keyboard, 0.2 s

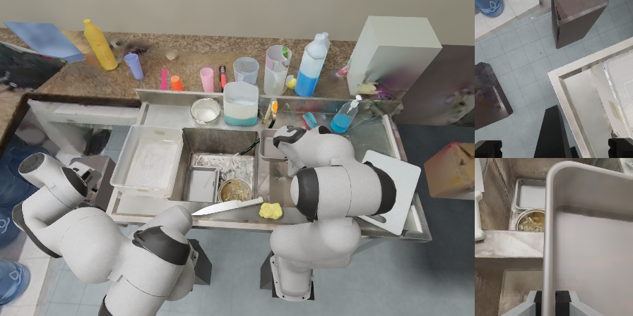R 228 1024 583, -33 93 15, 8 -13 99, 4. L -554 882 332, 0 100 0, 43 0 90, 78. Camera 1195, 0 87 50, 100 0 0

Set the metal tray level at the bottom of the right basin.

R> d20 f4 x4
